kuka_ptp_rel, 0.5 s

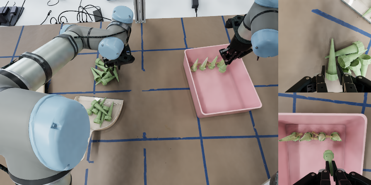R joints 77 -68 96 -118 -90 -20, 619 -382 123, -1 1 -100, 11 -99 -1, 10. L joints -104 -134 -73 -70 103 144, 665 128 40, -9 24 -97, -33 91 26, 30. Camera 177 -14 797, 42 3 -91, -2 -100 -5

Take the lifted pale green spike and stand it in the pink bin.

R: PTP_REL {A1 -0.01, A2 1.01, A3 0.85, A4 -2.01, A5 -0.02, A6 -0.10}
R: GRIP(31.6)
L: PTP_REL {A1 0.11, A2 -0.05, A3 -0.60, A4 0.80, A5 -0.05, A6 0.12}
L: GRIP(0.0)
